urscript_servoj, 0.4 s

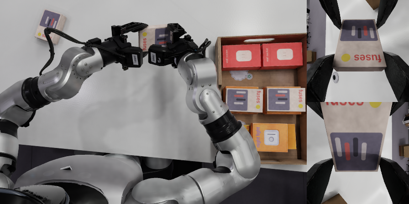R joints -22 -56 20 -20 -12 25 54, 342 -154 123, 62 38 -69, 77 -9 64, 57. L joints -58 19 -56 -4 3 42 -36, 336 -98 138, 44 -65 -61, -76 8 -64, 57. Camera 147 -198 740, 7 13 -99, 1 -99 -13
servoj([-0.3753, -0.9750, 0.3433, -0.3432, -0.2123, 0.4450, 0.9346]) # right
rq_move(69) # right
servoj([-1.0184, 0.3342, -0.9801, -0.0712, 0.0542, 0.7408, -0.6308]) # left
rq_move(68) # left

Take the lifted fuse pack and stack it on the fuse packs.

servoj([-0.3742, -0.9790, 0.3364, -0.3263, -0.2053, 0.4294, 0.9438]) # right
rq_move(0) # right
rq_move(126) # left
